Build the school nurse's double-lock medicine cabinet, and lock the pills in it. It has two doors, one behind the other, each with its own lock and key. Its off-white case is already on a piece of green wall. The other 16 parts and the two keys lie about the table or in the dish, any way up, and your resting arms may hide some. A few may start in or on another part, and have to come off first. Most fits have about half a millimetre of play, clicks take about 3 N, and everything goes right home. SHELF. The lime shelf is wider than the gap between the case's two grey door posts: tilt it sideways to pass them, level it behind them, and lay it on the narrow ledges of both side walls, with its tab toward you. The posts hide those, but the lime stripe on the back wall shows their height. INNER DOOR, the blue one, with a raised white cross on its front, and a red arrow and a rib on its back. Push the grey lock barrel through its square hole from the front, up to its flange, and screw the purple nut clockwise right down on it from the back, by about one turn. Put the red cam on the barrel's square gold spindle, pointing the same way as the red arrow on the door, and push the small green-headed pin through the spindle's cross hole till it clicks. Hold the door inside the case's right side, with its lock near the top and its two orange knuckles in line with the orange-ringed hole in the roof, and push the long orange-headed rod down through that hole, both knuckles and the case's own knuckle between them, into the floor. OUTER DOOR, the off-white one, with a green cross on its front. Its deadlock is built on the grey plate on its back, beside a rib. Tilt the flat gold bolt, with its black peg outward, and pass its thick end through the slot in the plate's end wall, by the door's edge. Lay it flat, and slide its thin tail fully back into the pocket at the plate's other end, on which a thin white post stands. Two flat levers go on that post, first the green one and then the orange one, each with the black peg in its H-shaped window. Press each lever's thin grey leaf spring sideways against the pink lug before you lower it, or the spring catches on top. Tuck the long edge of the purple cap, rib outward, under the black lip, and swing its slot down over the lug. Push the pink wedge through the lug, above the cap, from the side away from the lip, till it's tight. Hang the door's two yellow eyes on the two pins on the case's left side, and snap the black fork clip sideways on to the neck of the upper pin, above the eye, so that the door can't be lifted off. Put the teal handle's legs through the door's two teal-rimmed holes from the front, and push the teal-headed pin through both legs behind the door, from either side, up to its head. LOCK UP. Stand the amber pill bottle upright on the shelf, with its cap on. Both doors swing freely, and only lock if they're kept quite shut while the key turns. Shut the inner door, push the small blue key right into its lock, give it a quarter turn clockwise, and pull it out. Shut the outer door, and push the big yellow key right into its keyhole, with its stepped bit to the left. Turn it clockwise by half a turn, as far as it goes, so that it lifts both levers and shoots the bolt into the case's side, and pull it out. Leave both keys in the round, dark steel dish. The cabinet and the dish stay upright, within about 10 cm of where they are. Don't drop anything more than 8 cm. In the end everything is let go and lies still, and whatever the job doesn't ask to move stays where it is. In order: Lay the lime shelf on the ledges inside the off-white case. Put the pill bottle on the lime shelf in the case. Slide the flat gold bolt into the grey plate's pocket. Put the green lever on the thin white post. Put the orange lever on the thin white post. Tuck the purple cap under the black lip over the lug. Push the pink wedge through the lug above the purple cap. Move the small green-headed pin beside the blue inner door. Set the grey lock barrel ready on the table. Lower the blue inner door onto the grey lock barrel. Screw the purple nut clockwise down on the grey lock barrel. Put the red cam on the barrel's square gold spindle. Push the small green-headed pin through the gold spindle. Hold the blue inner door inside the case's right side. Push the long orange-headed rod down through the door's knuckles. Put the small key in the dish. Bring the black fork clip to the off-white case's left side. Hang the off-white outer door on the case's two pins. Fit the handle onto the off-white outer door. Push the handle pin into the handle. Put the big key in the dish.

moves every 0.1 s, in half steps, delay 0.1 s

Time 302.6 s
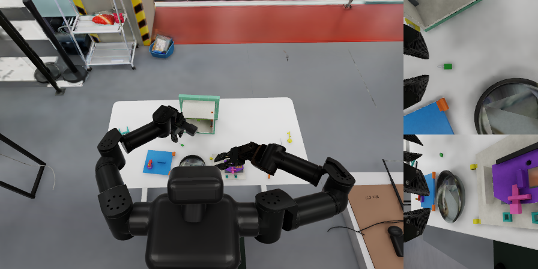C560 R515783366429570502497499400020e618706308 L465798410499600499449499414026e409716347

hold
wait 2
L507524495498498500500
L513540492
L512544488498496500500
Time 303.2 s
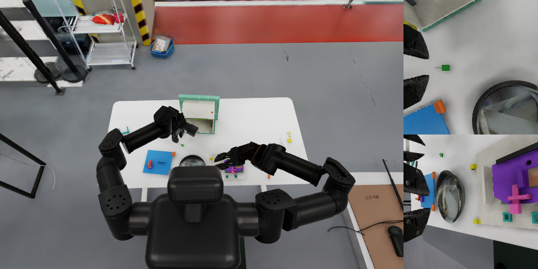C560 R515783366429570502497499400020e618706308 L466801410500600499450499414026e411717347

L507536491
L505526493
L503520495
L501518496
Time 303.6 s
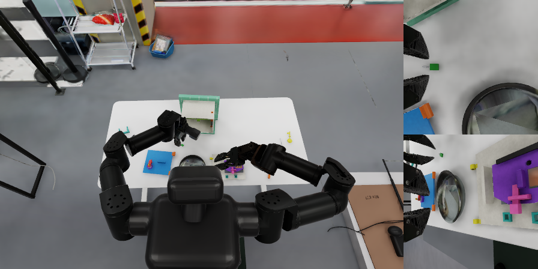C560 R515783366429570502497499400020e618706308 L468807409500600499451499413026e413720346

L501518496
L501516496
L503516495
L503516495
